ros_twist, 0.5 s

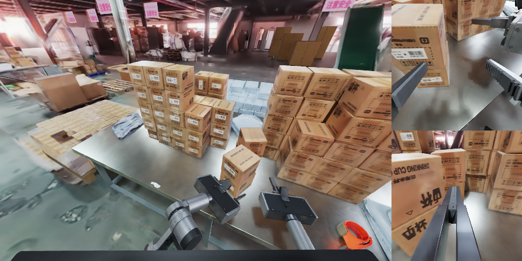R 503 -350 212, 97 -15 -19, -15 -99 -2, 0. L 459 -171 223, 50 -74 -46, -83 -56 1, 78. Base. Head 0 36. Camera 141 -1 754, 81 0 -58, 0 -100 0

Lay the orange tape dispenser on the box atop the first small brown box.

right_twist: {linear: {x: 0.000, y: 0.000, z: 0.000}, angular: {x: 0.00, y: 0.00, z: 0.00}}
right_gripper: {position: 0.000}
left_twist: {linear: {x: 0.000, y: 0.000, z: 0.000}, angular: {x: 0.00, y: 0.00, z: 0.00}}
left_gripper: {position: 0.076}
cmd_vel: {linear: {x: -0.045, y: 0.000}, angular: {z: 0.000}}
head: {pan: 0.00, tilt: 0.00}
